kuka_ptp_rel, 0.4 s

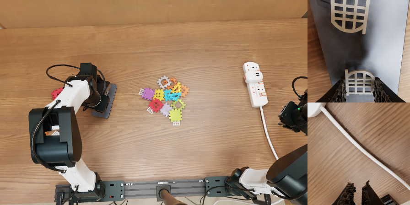R joints -42 90 71 -72 0 -1, 202 -426 144, -2 1 -100, -67 -75 0, 5. L joints 1 109 65 -45 0 19, 328 256 27, 1 0 -100, -32 -95 0, 27. Camera 33 32 908, 33 0 -94, -4 -100 -1

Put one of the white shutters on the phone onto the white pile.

R: GRIP(4.9)
L: PTP_REL {A1 6.95, A2 -6.02, A3 -1.78, A4 -4.92, A5 0.43, A6 11.55}
L: GRIP(21.0)
